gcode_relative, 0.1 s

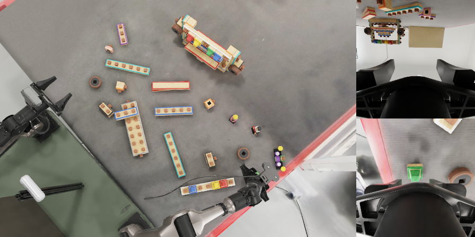R 517 -466 58, 35 -1 -94, 6 100 1, 49. L 182 304 171, 99 2 -13, -2 100 -4, 86. Camera 304 -226 1498, 10 10 -99, 74 -68 0

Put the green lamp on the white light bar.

T1 G91 G1 X1.1 Y0.9 Z-4.7 A0.1 B0.1 C0.2 S49.9
